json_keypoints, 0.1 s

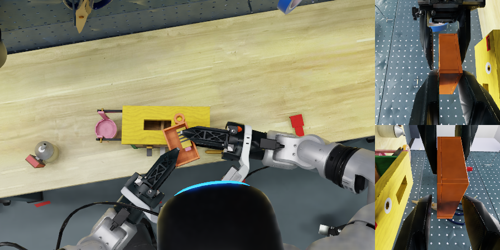R 228 18 180, 25 97 0, -2 0 100, 30. L 198 43 178, 71 -71 2, 2 -1 -100, 18. Camera 103 32 1029, 17 -2 -99, -11 -99 0
{"right": {"points": [197.7, -97.8, 179.5, 228.4, 18.3, 154.8, 227.5, 18.3, 205.2]}, "left": {"points": [112.8, 128.0, 176.4, 198.2, 43.3, 159.7, 197.6, 43.6, 197.3]}}

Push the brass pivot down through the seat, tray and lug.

{"right": {"points": [190.4, -118.9, 179.2, 222.0, -3.2, 153.5, 221.5, -2.9, 204.4]}, "left": {"points": [112.8, 128.0, 176.6, 198.1, 43.4, 168.5, 197.7, 43.5, 188.5]}}
